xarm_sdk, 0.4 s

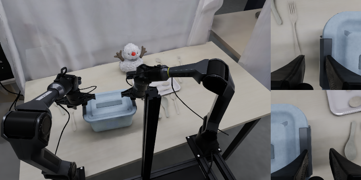R 254 -66 149, 32 -2 -95, -9 -100 0, 34. L 286 209 149, 27 -3 -96, -9 -100 0, 35. Camera -323 118 838, 66 -20 -72, -29 -96 0
right.set_servo_cartesian([253.8, -65.6, 149.3, -179.7, -18.7, -5.0])
right.set_gripper_position(287)
left.set_servo_cartesian([286.4, 208.6, 149.3, 180.0, -15.8, -5.3])
left.set_gripper_position(296)

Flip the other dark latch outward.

right.set_servo_cartesian([251.5, -81.2, 139.1, -179.7, -18.2, -5.5])
right.set_gripper_position(285)
left.set_servo_cartesian([285.7, 223.9, 141.2, 179.9, -15.7, -5.3])
left.set_gripper_position(289)
